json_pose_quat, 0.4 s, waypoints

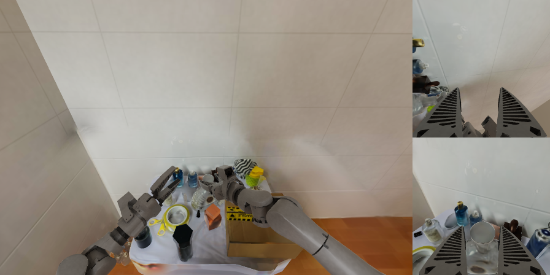R 589 13 154, 76 44 -48, 50 -87 0, 76. L 513 150 253, 78 -58 23, -24 7 97, 84. Base. Camera 44 26 743, 84 0 -55, 0 -100 0
{"right": {"position": [0.589, 0.013, 0.154], "rotation": [0.133, -0.832, -0.222, -0.491], "gripper": 0.076}, "left": {"position": [0.513, 0.150, 0.253], "rotation": [0.687, 0.564, 0.255, 0.380], "gripper": 0.084}, "base": [0.000, 0.000, 0.000]}

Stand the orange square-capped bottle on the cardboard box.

{"right": {"position": [0.572, 0.003, 0.164], "rotation": [0.133, -0.832, -0.223, -0.491], "gripper": 0.077}, "left": {"rotation": [0.687, 0.564, 0.254, 0.381], "gripper": 0.085}}
